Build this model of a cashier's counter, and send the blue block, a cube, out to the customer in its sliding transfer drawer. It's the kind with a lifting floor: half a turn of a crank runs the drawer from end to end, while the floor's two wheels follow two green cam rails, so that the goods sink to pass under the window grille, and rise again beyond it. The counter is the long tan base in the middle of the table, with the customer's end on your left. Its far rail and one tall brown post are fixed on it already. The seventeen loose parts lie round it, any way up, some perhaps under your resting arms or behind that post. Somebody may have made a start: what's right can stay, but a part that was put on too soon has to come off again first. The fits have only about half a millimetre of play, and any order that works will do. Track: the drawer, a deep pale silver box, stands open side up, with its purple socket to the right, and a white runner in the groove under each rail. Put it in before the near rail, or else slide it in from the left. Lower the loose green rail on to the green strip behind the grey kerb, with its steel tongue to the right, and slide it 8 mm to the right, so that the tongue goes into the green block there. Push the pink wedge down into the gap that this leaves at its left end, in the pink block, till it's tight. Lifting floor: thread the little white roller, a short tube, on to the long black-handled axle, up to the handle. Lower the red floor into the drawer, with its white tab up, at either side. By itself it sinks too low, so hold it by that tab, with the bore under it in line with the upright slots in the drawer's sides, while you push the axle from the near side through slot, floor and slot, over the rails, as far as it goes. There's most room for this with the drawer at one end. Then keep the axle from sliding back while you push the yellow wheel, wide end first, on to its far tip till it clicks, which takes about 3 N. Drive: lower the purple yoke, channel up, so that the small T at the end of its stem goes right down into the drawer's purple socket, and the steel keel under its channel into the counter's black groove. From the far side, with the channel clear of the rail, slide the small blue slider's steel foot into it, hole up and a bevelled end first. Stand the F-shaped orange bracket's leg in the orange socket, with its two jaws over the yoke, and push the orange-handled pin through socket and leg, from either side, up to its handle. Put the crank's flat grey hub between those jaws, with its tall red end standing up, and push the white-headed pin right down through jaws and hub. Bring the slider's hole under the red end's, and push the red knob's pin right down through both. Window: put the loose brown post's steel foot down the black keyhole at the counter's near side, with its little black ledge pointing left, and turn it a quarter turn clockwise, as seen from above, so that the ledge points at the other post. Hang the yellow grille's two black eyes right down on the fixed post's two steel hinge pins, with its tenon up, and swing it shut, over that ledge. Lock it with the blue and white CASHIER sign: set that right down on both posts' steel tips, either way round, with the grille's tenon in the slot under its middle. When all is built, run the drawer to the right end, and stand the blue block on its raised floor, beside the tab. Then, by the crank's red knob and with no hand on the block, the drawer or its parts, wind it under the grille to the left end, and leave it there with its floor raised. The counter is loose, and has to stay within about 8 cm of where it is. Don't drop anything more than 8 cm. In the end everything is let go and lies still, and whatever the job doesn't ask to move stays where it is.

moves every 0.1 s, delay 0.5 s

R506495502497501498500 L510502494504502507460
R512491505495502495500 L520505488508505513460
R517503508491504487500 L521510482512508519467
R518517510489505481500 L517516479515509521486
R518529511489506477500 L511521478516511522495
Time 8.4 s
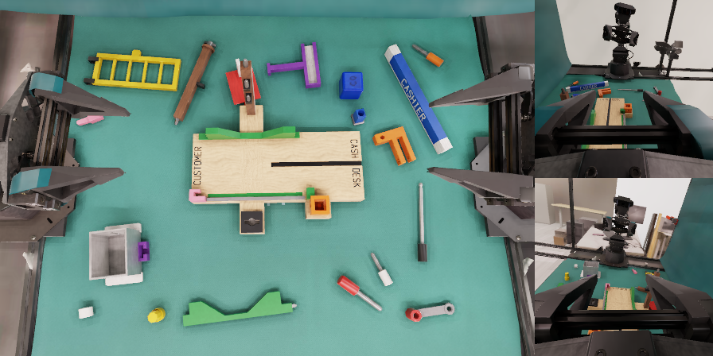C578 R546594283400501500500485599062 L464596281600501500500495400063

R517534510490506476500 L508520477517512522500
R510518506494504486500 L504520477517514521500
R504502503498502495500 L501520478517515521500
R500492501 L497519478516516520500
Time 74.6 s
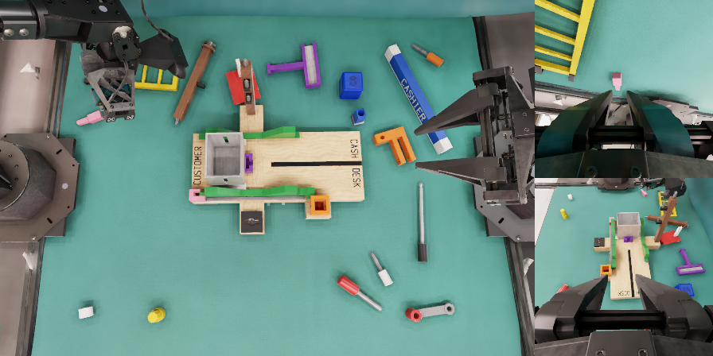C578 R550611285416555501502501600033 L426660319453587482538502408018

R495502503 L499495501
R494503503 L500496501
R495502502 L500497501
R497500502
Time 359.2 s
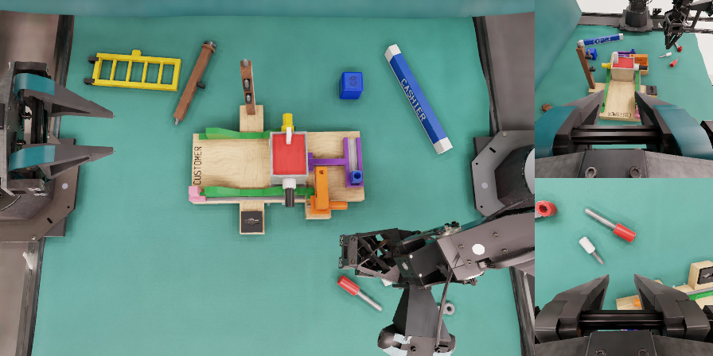C578 R541650247486599498401486506030 L456608288592538509510500400040

R524509484506469494500
R524509485506468495500
R524509486505468495500
R524508487505468495500
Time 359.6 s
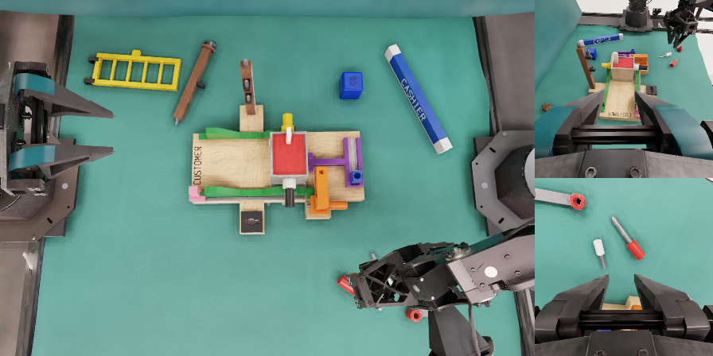C578 R545650240487599498407487466030 L456608288592538509510500400040

R525508488505469494500
R526510488506469494500
R526511488506469494500
R526510488505468495500
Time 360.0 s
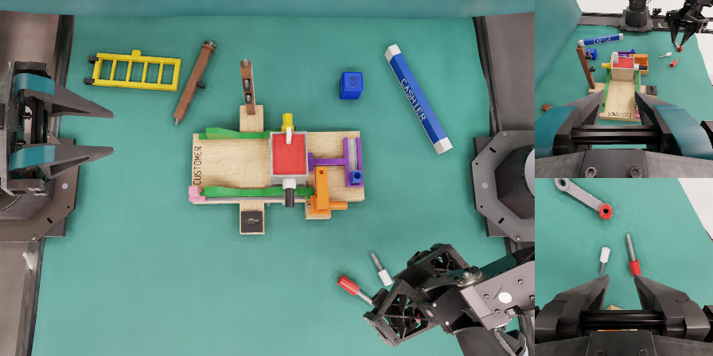C578 R550651234488599498427490432030 L456608288592538509510500400040

R526510490505468495500
R527510490506469494500
R527511492506472494500
R525510494505475495500
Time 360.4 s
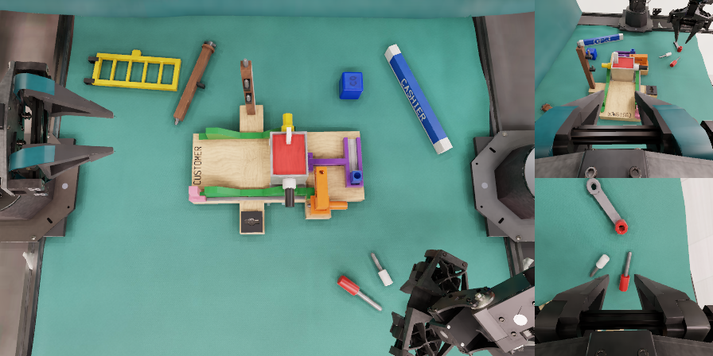C578 R555651229490599498459494409030 L456608288592538509510500400040

R519509499504485495500
R516509502504494495500
R514509504504498496500
R514509504503498496500
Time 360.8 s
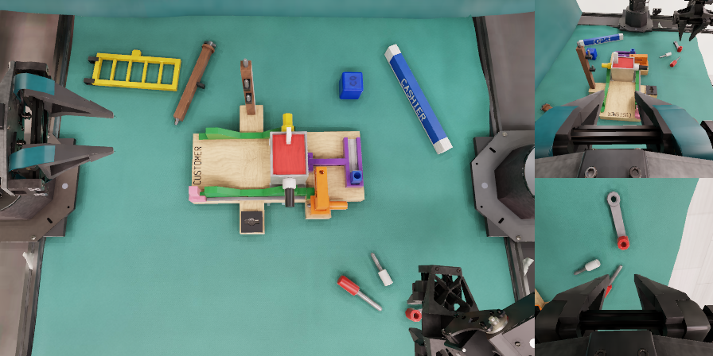C578 R560652225491600498496498400030 L456608288592538509510500400040

R513508504503498496500
R513508505504499496500
R512508505503499496500
R509507505502499497500
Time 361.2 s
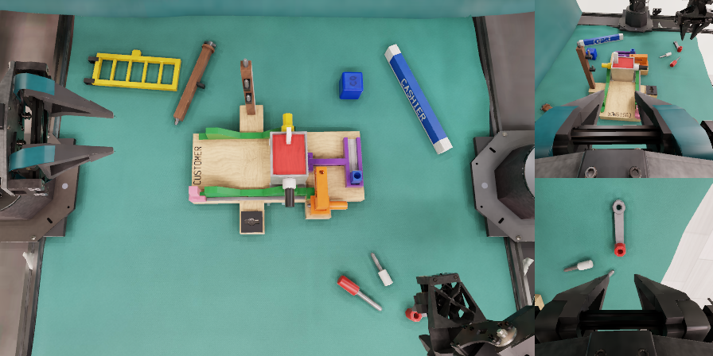C578 R563652223492600498512499401030 L456608288592538509510500400040

R505505504
R503502503
hold
hold
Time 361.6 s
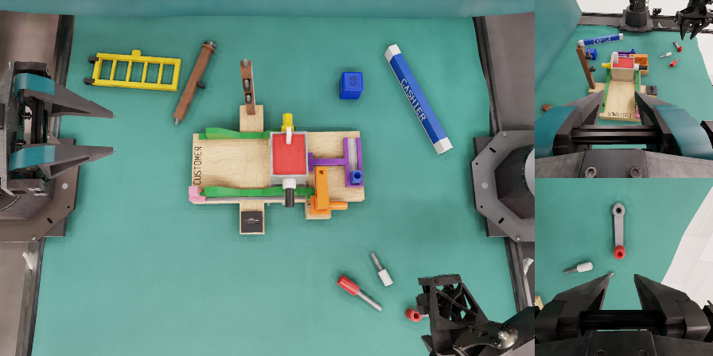C578 R564653223494600499513500401030 L456608288592538509510500400040

hold
hold
R503516504502500498500
R505532507504500496500
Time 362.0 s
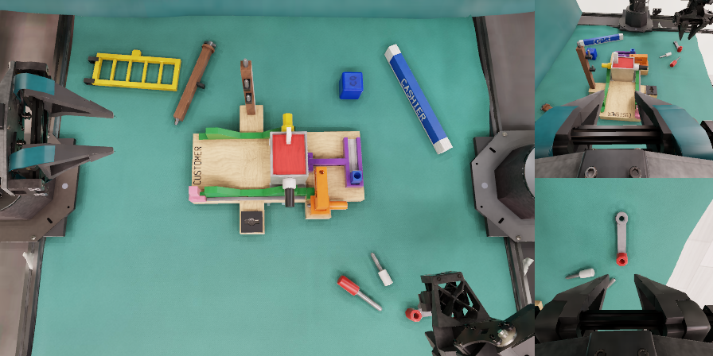C578 R566654224496600500514501401030 L456608288592538509510500400040

R503533504502500498500
R498524499
R497518498
R498515499
R499512499498500501500
R498509497
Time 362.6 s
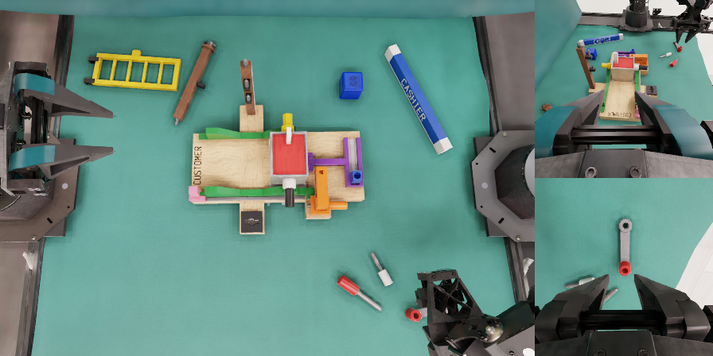C578 R568660225498600503514503401030 L456608288592537509510500400040

R497506497498500502500
R498503498
R498501498
hold
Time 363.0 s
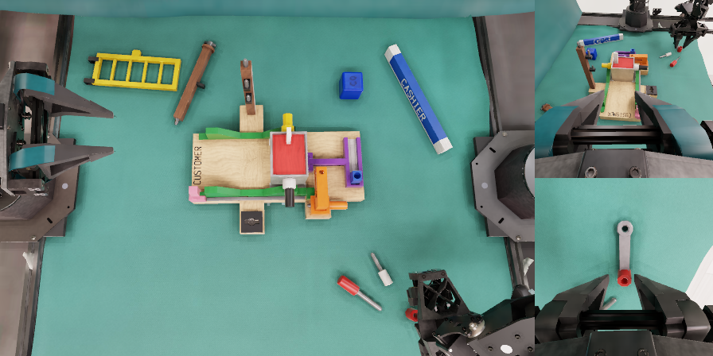C578 R567667225498600502514502401030 L456608288592537509510500400040

hold
hold
R499500500500500501470
R499501500500500501470
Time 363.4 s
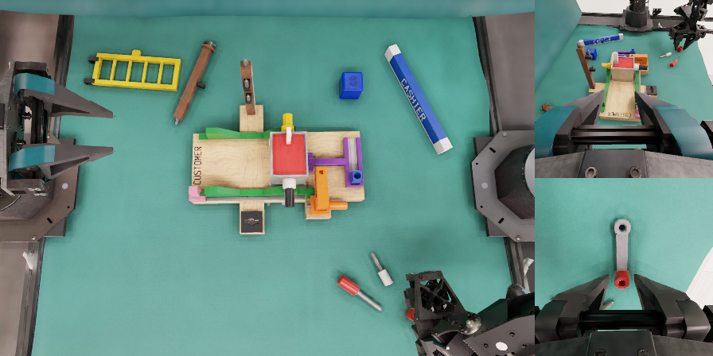C578 R566669224497600500514501401030 L456608288592537509510500400040

R500501500500500500482
R501501500500500500482
R500500500500500500482
hold
hold
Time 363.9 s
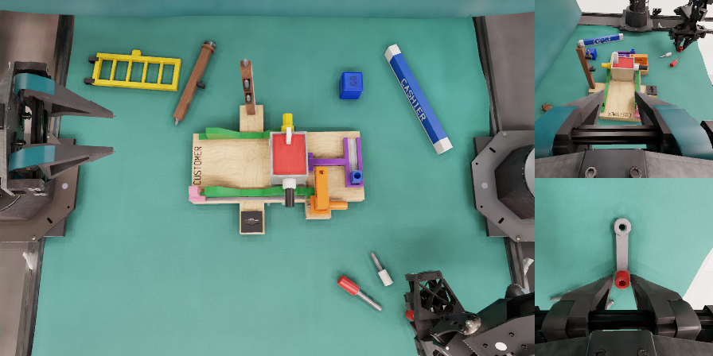C578 R566669224496600500515501401018 L456608288592537509510500400040

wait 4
R498480504498505502490
R496460507496509503490
R495457517497519503490
R493464525498527501490
R493473529499531500490
R494477530500532499490
R495479528499532499490
R495479528499532500490
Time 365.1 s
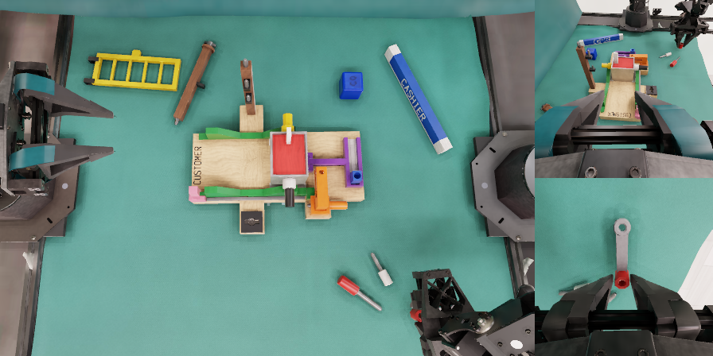C578 R566662225495600499507499400018 L456608288592537509510500400040

R496481527499532500490
R496481526499532500490
R495482525499532500490
R495483524499532500490
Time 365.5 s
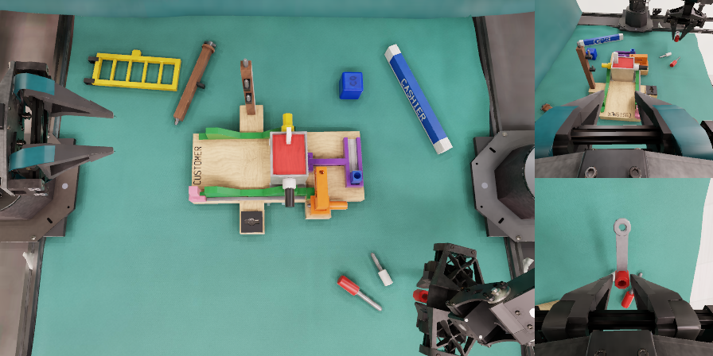C578 R564653234495600500470499405018 L456608288592537509510500400040

R495483524499532500490
R494484522499532500490
R493483521499532501490
R491482520499532501490
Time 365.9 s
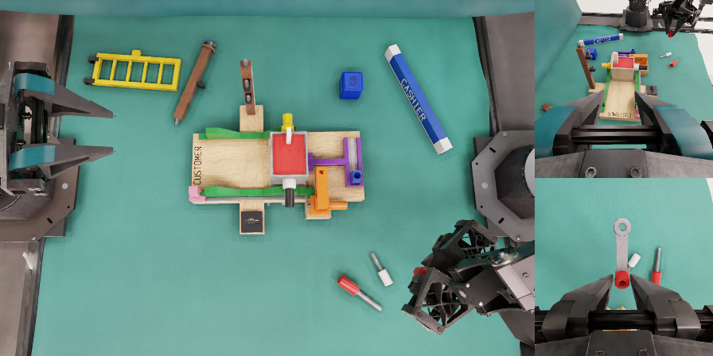C578 R562647243496600502435499424018 L456608288592537509510500400040

R489482519499532501490
R487481519499532502490
R486482519499532502490
R486482518499532503490
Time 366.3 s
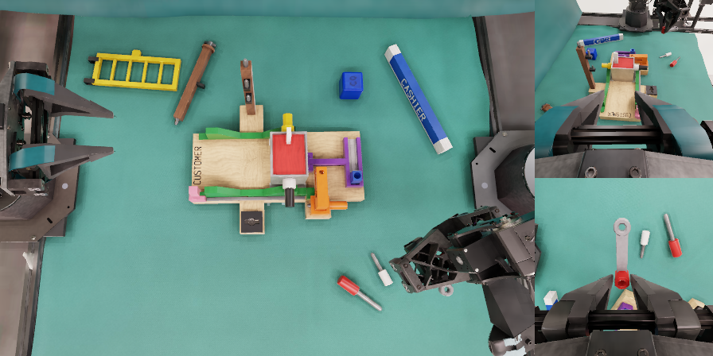C578 R561644251499600503410501456018 L456608288592537509510500400040

R486483518499532502490
R484483518499532502490
R483485519499532502490
R483488520499532501490
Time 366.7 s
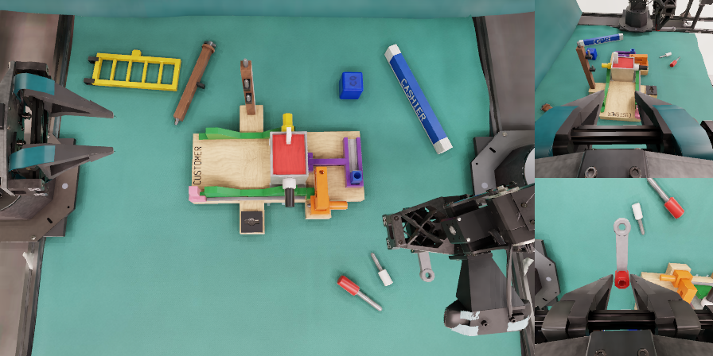C578 R558640259502600503400502496018 L456608288592537509510500400040

R482490520499532501490
R482491520500532501490
R482493521500532501490
R482496521500532501490
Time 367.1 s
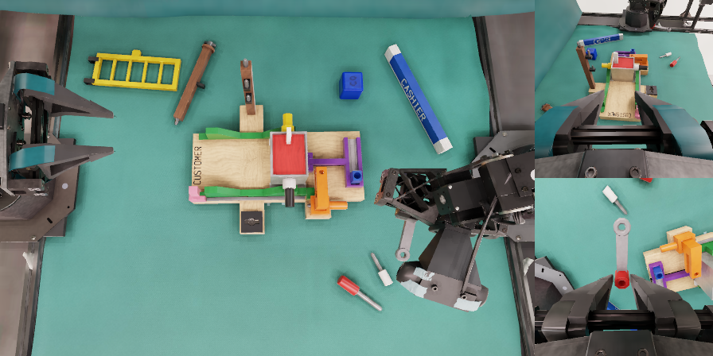C578 R554636266503600503407502536018 L456608288592537509510500400040

R481501523500532500490
R482506524500532499490
R486516524500532498490
R489523525501532497490
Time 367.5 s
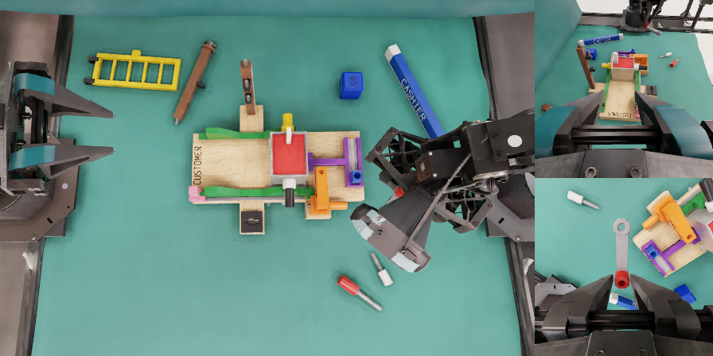C578 R550635274505600502428503570018 L456608288592537509510500400040

R485523523501529501490
R482521523501526506490
R487517515500517506490
R493513509500509504490
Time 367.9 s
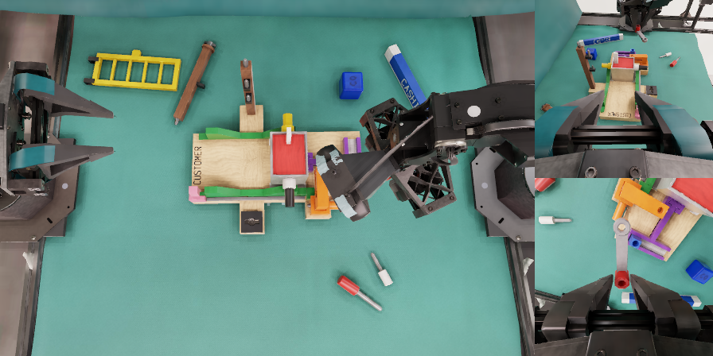C578 R546638283509600500462504592018 L456608288592537509510500400040

R496510504500504502490
R496509503
R497508502
R498507502500502502490
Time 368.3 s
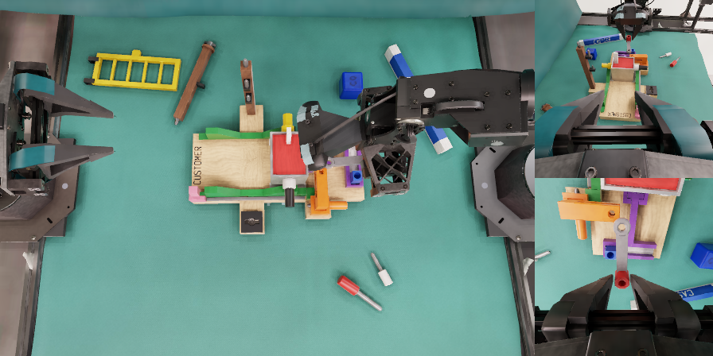C578 R542646291508600498495502600018 L456608288592537509510500400040

R497504503500502502490
R494501503500502503490
R495500502500501503490
R497499502
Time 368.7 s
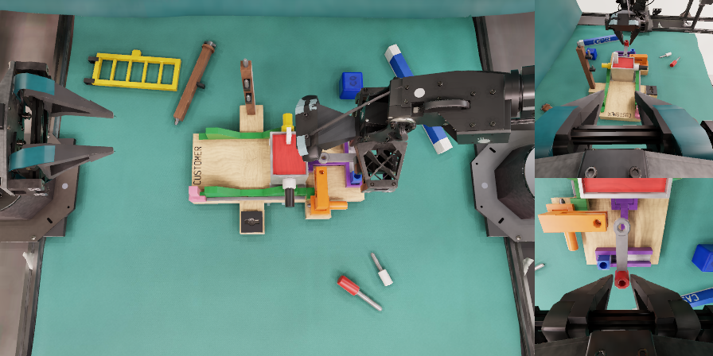C578 R542651292506600498500502600018 L456608288592537509510500400040

R497498502
R498497502
R498498502
R498498502
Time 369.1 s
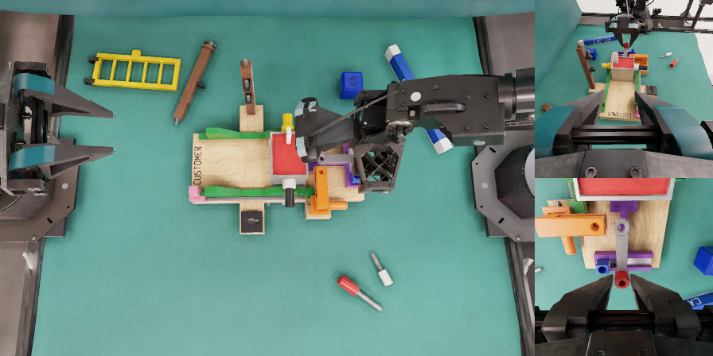C578 R541653292505600498501502600018 L456608288592537509510500400040

R498498502
R499498502
R498498501
R498498500
R498498500
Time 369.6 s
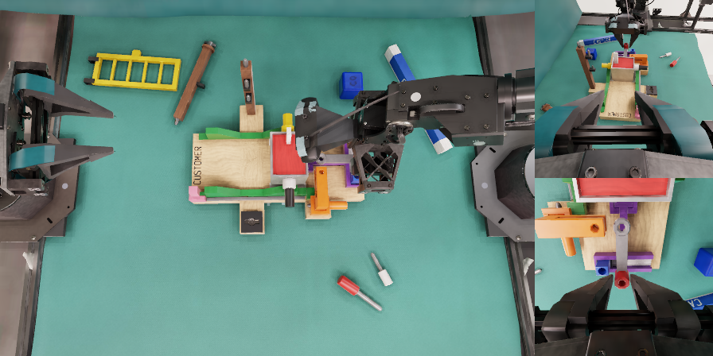C578 R541653293504600498501502600018 L456608288592537509510500400040

R499498500
R498498500
R499498500
R498498500
R499498499
R499498500
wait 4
R499499498
R498499496501501500490
R499499494
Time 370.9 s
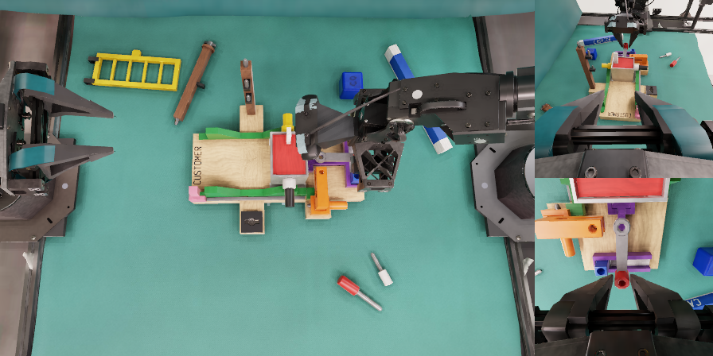C578 R541653293504600498502502600018 L456608288592537509510500400040

R499500493502499500490
R499500492
R499500494
R500500494
R500500495
R500500494
R500500494
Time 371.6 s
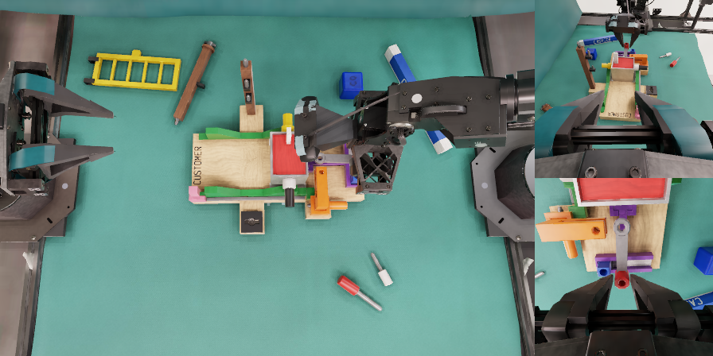C578 R540652292503600499503501600018 L456608288592537509510500400040

R500500494
R501500494
R500500495
R500500496
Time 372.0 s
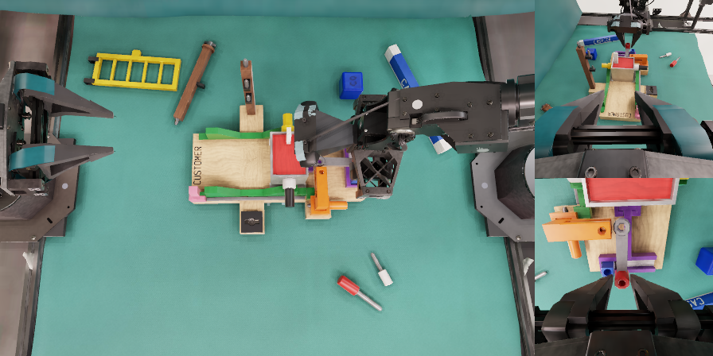C578 R540652291503600499503501600018 L456608288592537509510500400040

R501501496
R500500497
R500500497
R500500497
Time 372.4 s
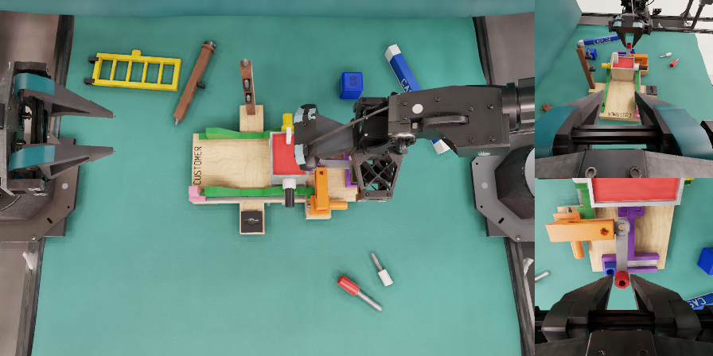C578 R540652290503600500502500600018 L456608288592537509510500400040

R501501498
R500501497
R500500498
R500500498
R500500499
hold
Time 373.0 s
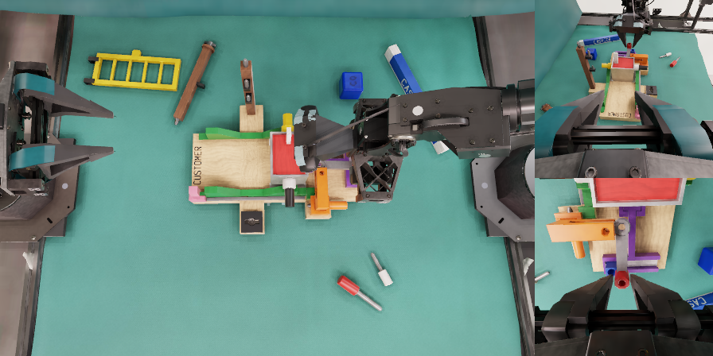C578 R540652289503600500502500600018 L456608288592537509510500400040

hold
hold
R501501500500501500506
R501501498
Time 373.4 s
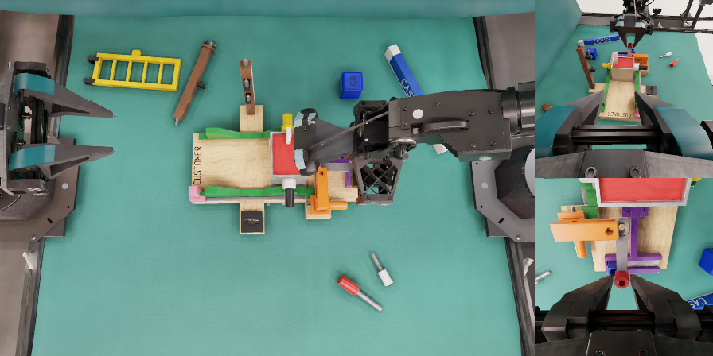C578 R540652288503600500501500600018 L456608288592537509510500400040

R501501497
R501501495
R501501495
R501501495
R501501495
R501501495
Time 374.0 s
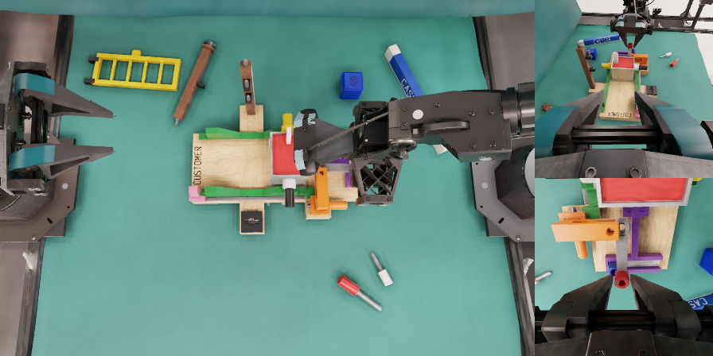C578 R540652288503600500502500600019 L456608288592537509510500400040

R501501497
R501501498
R502501499
hold
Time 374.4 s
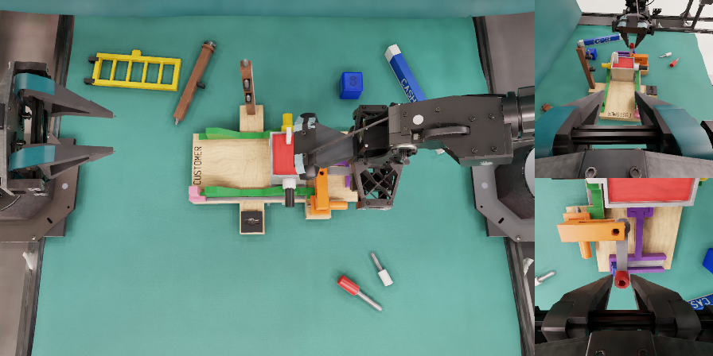C578 R540652286503600500502500600019 L456608288592537509510500400040

hold
hold
hold
hold
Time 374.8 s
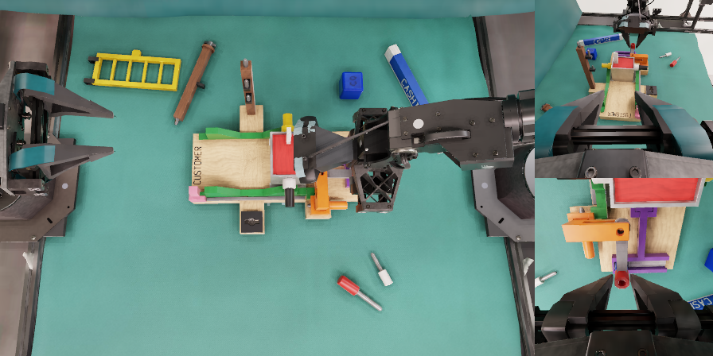C578 R540652285503600500502500600019 L456608288592537509510500400040

R502501500
hold
hold
R500499501
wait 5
R500500500500500500524
R500500501500500500524
R500500501500500500515
hold
hold
hold
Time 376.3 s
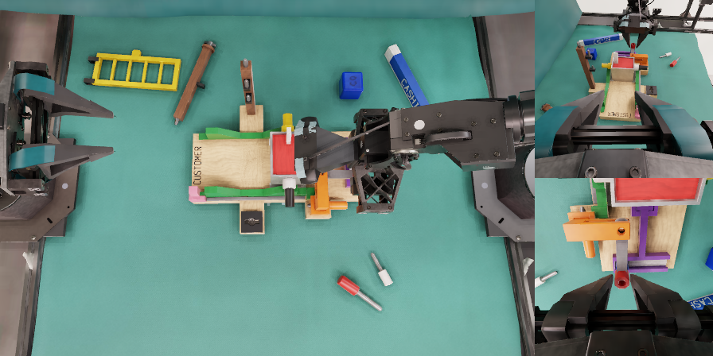C578 R540652285503600500502500600023 L456608288592537509510500400040

hold
hold
hold
R496496500500500502500
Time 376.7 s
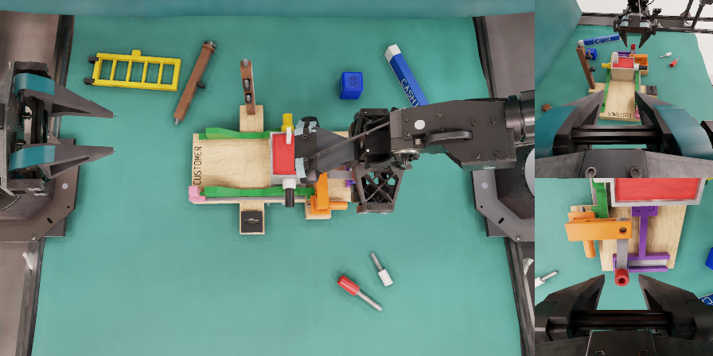C578 R540652285503600500502500600042 L456608288592537509510500400040

R493491500500500504500
R494486500500500503500
R494482500
R494481500
R495481500
R498485493501504500500
R502489487503508498500
R502495481504509497500
R500499478504509498500
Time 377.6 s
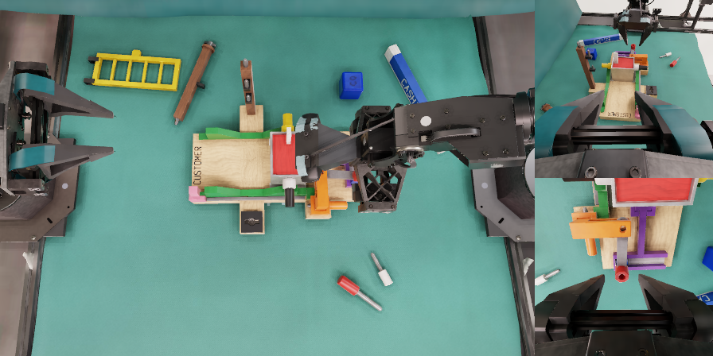C578 R540649285502600500502500600042 L456608288592537509510500400040

R499503472506513499500
R501506468508517500500
R503508462509519501500
R505510460510519502500
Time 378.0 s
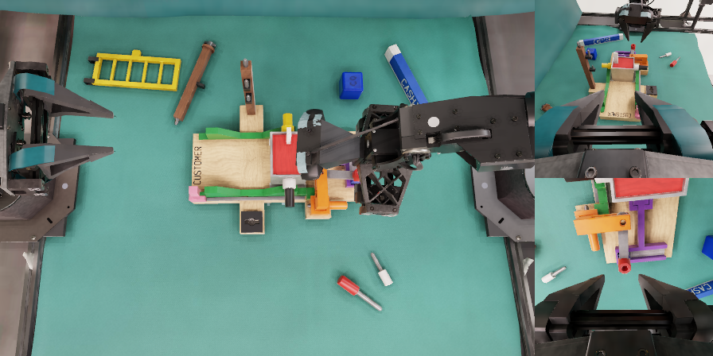C578 R541645283505600501510498599042 L456608288592537509510500400040

R506511461511520505500
R508511461511520506500
R510512462510519508500
R512513463510519509500
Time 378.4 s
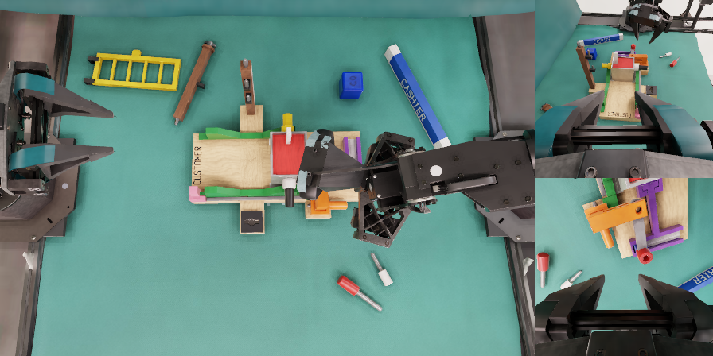C578 R543646274507599507530491595042 L456608288592537509510500400040

R514513465510519511500
R516514467509519512500
R517515468508518514500
R518514469507517515500
